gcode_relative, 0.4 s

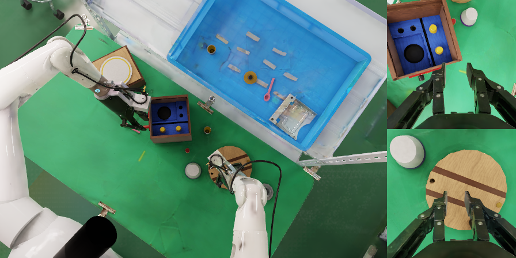R 462 -191 86, 12 20 -97, 97 -24 7, 28. L 411 139 223, 1 -50 -87, -88 -42 23, 34. Camera 329 -141 1539, 13 10 -99, 60 -80 0

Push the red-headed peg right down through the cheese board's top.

T1 G91 G1 X-9.2 Y54.7 Z-2.0 A2.9 B1.0 C1.4 S35.0
T2 G91 G1 X-5.4 Y19.9 Z-12.6 A6.8 B-1.5 C-7.6 S34.4
